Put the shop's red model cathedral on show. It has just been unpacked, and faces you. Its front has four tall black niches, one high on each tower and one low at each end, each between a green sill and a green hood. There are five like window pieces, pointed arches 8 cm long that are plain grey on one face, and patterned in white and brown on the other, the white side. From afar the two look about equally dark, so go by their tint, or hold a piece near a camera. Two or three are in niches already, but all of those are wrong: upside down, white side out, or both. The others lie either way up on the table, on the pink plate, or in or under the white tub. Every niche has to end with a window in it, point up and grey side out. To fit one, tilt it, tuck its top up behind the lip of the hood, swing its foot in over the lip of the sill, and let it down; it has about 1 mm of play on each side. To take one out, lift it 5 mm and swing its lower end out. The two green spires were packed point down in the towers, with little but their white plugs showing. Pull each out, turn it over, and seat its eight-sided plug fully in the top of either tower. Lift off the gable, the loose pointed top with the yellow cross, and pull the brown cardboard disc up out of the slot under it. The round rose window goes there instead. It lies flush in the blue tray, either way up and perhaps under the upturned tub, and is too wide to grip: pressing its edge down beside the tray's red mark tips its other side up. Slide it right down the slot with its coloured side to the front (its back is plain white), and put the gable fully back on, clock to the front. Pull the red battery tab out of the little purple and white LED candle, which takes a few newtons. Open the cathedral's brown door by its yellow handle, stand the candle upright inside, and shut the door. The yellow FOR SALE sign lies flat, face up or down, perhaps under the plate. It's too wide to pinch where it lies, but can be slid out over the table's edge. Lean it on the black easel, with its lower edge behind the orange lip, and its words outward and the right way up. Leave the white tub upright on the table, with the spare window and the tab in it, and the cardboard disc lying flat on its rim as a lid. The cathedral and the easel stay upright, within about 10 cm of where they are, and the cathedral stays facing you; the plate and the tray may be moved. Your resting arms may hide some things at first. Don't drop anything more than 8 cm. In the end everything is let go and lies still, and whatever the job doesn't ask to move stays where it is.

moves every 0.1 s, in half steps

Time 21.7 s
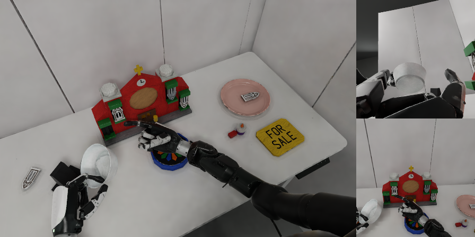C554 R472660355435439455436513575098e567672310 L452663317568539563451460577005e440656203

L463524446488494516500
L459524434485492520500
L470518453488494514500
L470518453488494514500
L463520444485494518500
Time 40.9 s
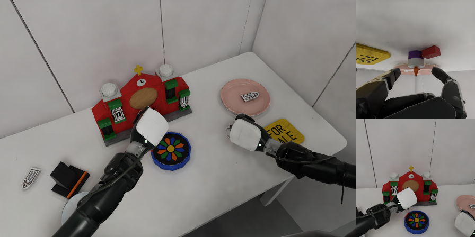C554 R560687378519562576403500525057e640656313 L480669363469582549567482572030e440643263

L456504439489482480490
L452502437487480478490
L459500446490484482490
L457498445488484482490
L456500437485482480490
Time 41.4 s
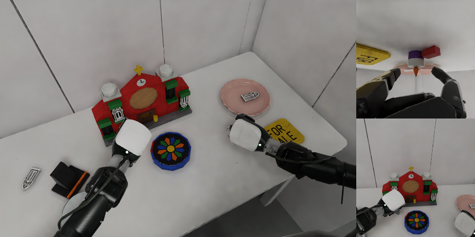C554 R560687378519562576403500525057e640656313 L470669348479591536552479583030e434644250

L457496445488482484490e487510448
L453496445488484484490e487510448
L456500439485484480490
L456500443484486482490
L454498443486486484490
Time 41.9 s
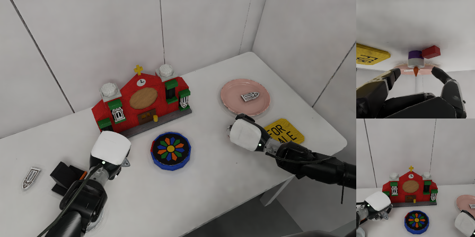C554 R560687378519562576403500525057e640656313 L460668335490597522538483591030e430644239

L450494440484484484490
L448496438484484486490e487492448
L446496440484486486490e489492446
L450498438484486482490
L448502436482486481490
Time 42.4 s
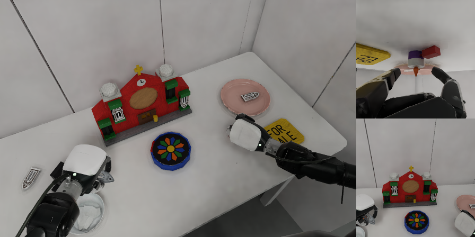C554 R560687378519562576403500525057e640656313 L450666322504600509526491596030e427640227

L445500434482486481490
L445498432484486482490
L448500440486486484490
L453504445487484478490
L463506450489482474490
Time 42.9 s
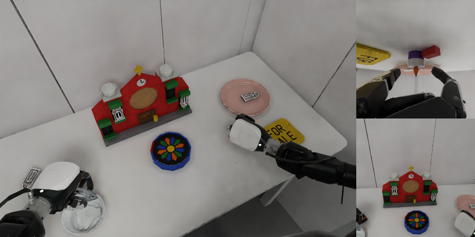C554 R560687378519562576403500525057e640656313 L441665308522598499515498599030e424634215

L467506461490484482490
L479518475494486483490
L491526489499488480490
L495524493498492486490
L499524496499496494490
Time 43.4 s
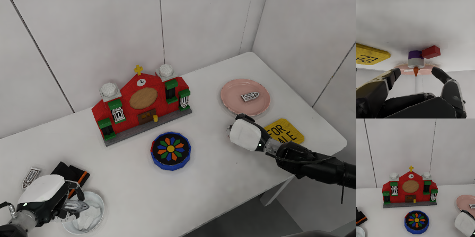C554 R560687378519562576403500525057e640656313 L437669303533594497506501600030e425634210

L504520501
L504520503
L504520503
L504520503
L504520501
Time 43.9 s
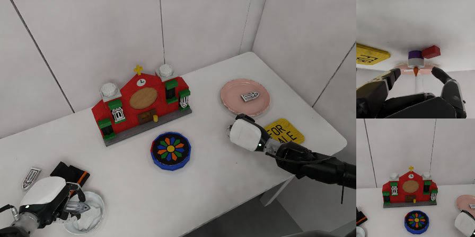C554 R560687378519562576403500525057e640656313 L437672303533594498506500600030e426636209

L504518501
L504512503
L504508503
L504504503
L504504503
L504502503
L504502503
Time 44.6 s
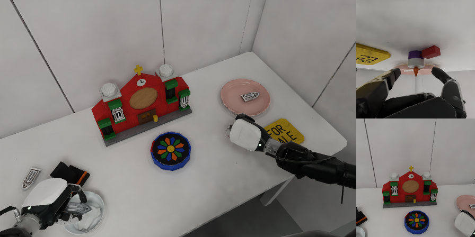C554 R560687378519562576403500525057e640656313 L437674303534594498506500600030e426637209

L502502502
hold
hold
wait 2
L500524500
L500546502
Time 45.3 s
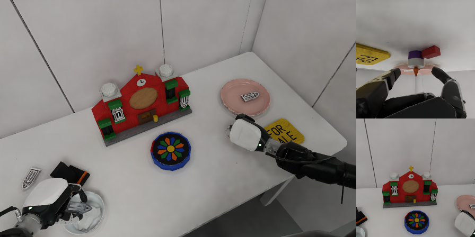C554 R560687378519562576403500525057e640656313 L437676304533594499506499600030e427639209

L502562498
L506566499499498496490
L504542499499498496525
L505520497498498498525
L502502498498500500514
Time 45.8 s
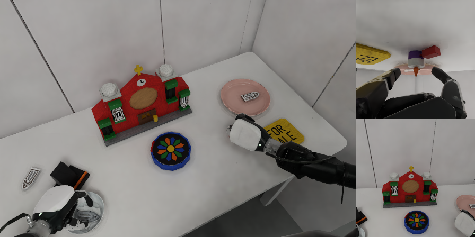C554 R560687378519562576403500525057e640656313 L437686303535594498505500600041e429643209

L498498502500500500505
hold
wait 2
L500466500
L500432502
L495412503
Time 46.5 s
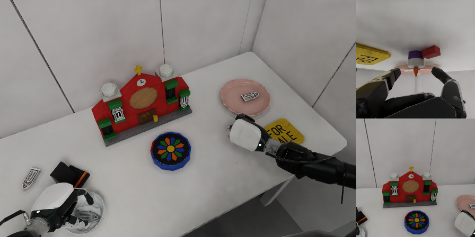C554 R560687378519562576403500524057e640656313 L439680304537593497505501600043e428641210

L490408503503500507500
L492442501501500506500
L494474499
L496494497
L499500496
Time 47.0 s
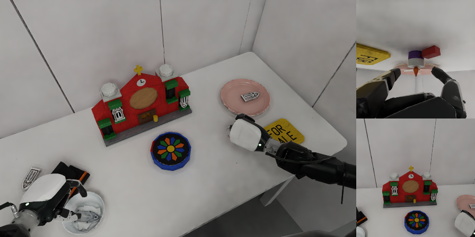C554 R560687378519562576403500524056e640656313 L437670305535594499505499600043e426636210

L499500496
L499500496
hold
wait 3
R501506508502500502500
R504510515
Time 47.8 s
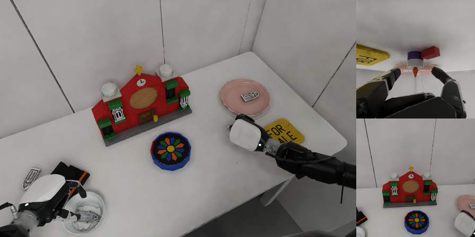C554 R560688378519562577403500524056e640656313 L437670304535594499505499600043e426636210

R506512517
R504506513
R503504510
R500504512
R502506514
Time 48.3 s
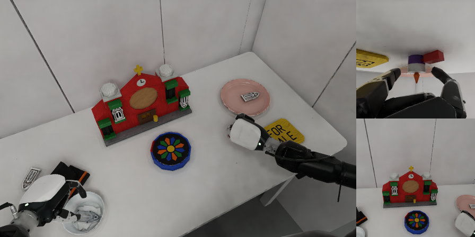C554 R561691381519562577403500524056e640657313 L437670304535594499505500600043e426636210

R502506514
R501504510
R499500506500502502460
R499498504500502502460
R499498504500502502485
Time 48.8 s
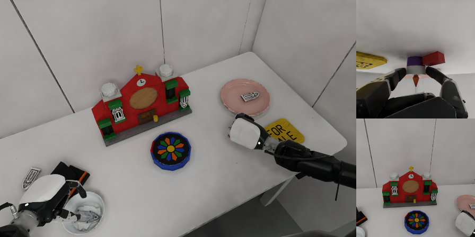C554 R562692382519561576403500524033e639657313 L437670304535594499505500600043e426636210

R500496502502500502485
R500496502502500502485
hold
hold
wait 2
R500476500 L517498521508496485500
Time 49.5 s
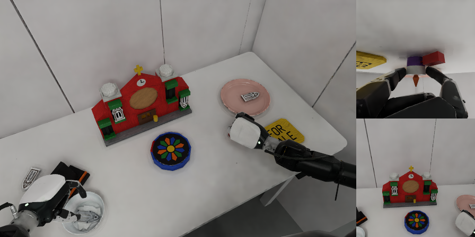C554 R561692383519561577403499524033e639657313 L437670304535594499505500600043e426636210

R502452500500500498490 L537494540514492470500
R494446497497498510490 L549492553517492462500
R486452496493498523490 L551492556518492460500
R473464490489498533490 L551490556518492460500
R462468486489498537490 L549490555518492460500
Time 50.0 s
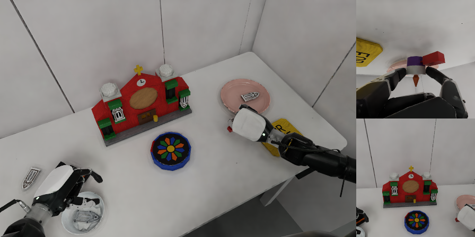C554 R558682382508568572404485525033e640655314 L449667315561578513497487599043e430646215

R450470483489496537490 L549490555517492462496
R438472479487494537490 L551488556517492462500
R434470479487494537490 L553488554518492460500
R432470478487494537490e456544484 L553486554518492458500
R428466478488494539490e450548483 L551486554516492458500
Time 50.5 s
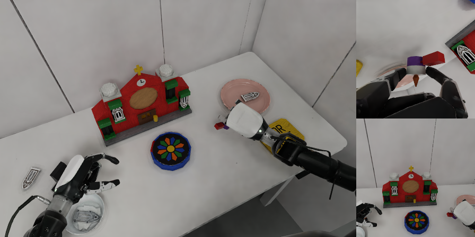C554 R546676378487575565411463525033e635661312 L459664326579555525486477596043e438658222

R427470475486494538490 L551488554516492460500
R429474474485494536490 L553484554516492460500
R429474476485494536490 L555482554516492458500
R428468478486494538490 L555482552516492458500
R427468475484494538490e432542478 L553482552516492458500
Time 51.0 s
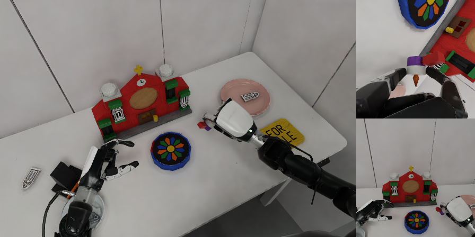C554 R530670372460574554425440526033e623670309 L470660338590524535471472592043e451669231

R429470474485494536490e427540474 L556482550514492458500
R427470474485492536490 L556480550514490458500
R425470471484492538490 L558480547514490458500
R427468472485492536490 L559480543514492460500
R450478479491496523490 L540488528508496473500
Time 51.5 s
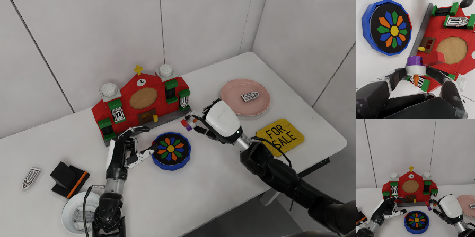C554 R513662366435564542445423533033e607678304 L483655349590488542456475586043e469678241

R458480484491496519490 L533490523507496477500
R460482484491496521490 L529488520507494479500
R460482484491496519490e448514479 L531490521505494478500
R466486485494496515490e456512480 L530492516505496482500
R479490491495496509490 L522492513503498490500
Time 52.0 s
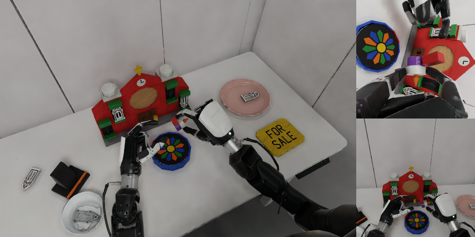C554 R505659363427557537456418537033e598680300 L489653353586474545450477584043e479681245

R491498495 L518494513
R496498497 L517494510
R497498495 L515494510
R495498495 L515492510
R495498495 L515492510
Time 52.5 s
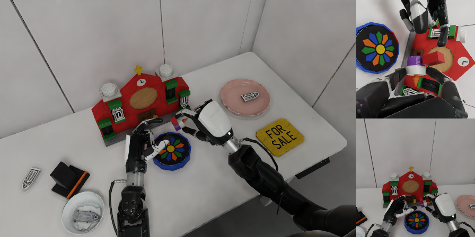C554 R505658363426556537456418537033e597681300 L492652354585473545449478583043e481681247

R496498497 L515492510
L511494508
L505494505
L501496504
L499498504
hold
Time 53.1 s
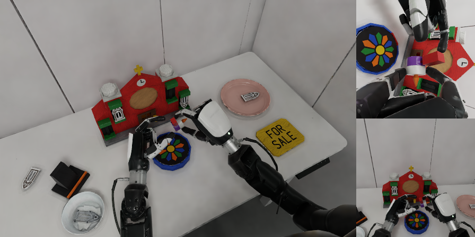C554 R504658363426556536456418537033e597680300 L494651355585473545449478583043e482681248

hold
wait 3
L509498505
L515496510
L519494511502502500500
L513496506
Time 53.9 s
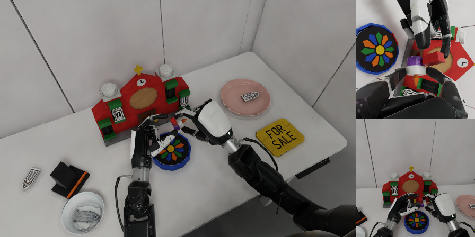C554 R504658363426556536456418537033e597680300 L496650357585473545449477583043e484680249

L511498506
L511498508
L515496508
L515496508502502500500
L511496506
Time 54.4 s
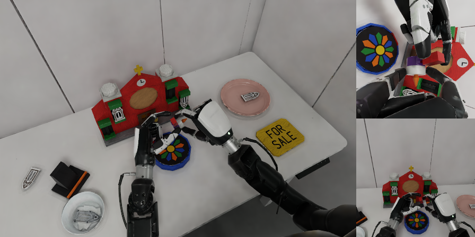C554 R504658363426556536456418537033e597680300 L499649358585473544450477583043e485680251

L508500503500502500460
L504500501500500500460
L502500500500500500489
L502500500500500500488
L502502500500500498488
hold
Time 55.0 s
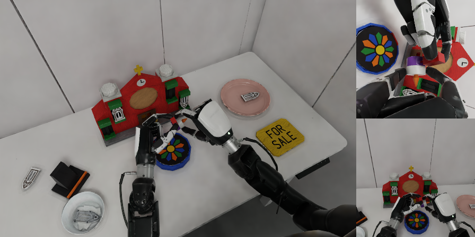C554 R505658363426556536456418537033e597680300 L499649359585473544449476583017e485680251

hold
hold
hold
L497488495
L495478491
L493472489
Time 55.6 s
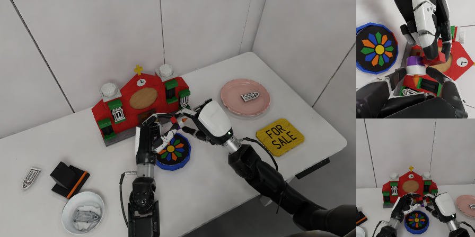C554 R505658363425556537457418537033e597680300 L499648359585473545449478583017e485680251

L494470487
L494470487
R502504500 L494472487
L495480491
L495486493
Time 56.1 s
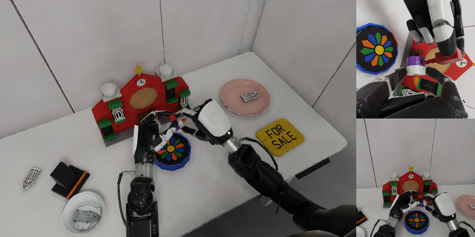C554 R504658363425556536456418536033e597680300 L499643357585471544449477583017e485680251

L495490495e478496497
L493490495e474496496
L491480491
L490466486
L491472489
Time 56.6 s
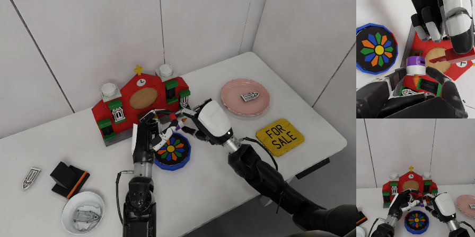C554 R504658363425556536456418536033e597680300 L499639355586472543450477584017e482679251

L493484495
L492498499
L492502501
L492502501
L492500501
L494500499
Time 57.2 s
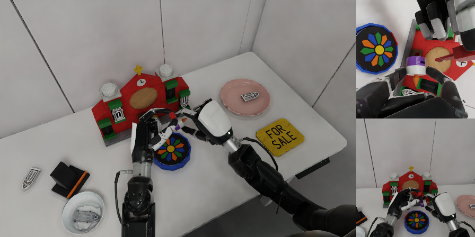C554 R504658363425556536456418537033e597680300 L499637354586472543450477583017e481679251

L496500499
hold
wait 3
L478512483495502518490
L456526466493504533490
L440532455492504541490
